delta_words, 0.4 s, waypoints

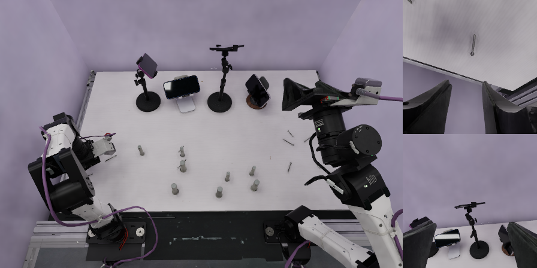R 246 464 423, -10 -28 96, 93 30 19, 86. L -450 893 398, -2 100 2, 46 2 -89, 37. Camera 960, 0 85 52, 100 0 0

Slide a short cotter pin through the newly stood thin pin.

R right 0 tipaway 0 open 1 L down 28 near 4 tipnear 1 cw 5 tipright 1 open 1
